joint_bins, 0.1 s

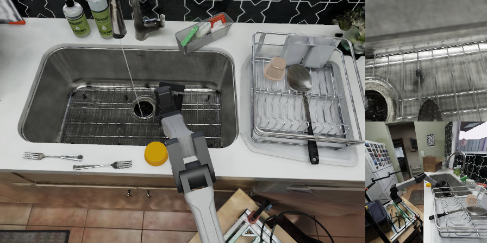R joints -27 170 126 2 11 20, 567 -312 82, 55 -50 -67, -75 -65 -13, 47. Camera 150 0 1001, 33 -31 -89, -69 -73 0

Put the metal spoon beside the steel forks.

128 134 136 125 128 128 167
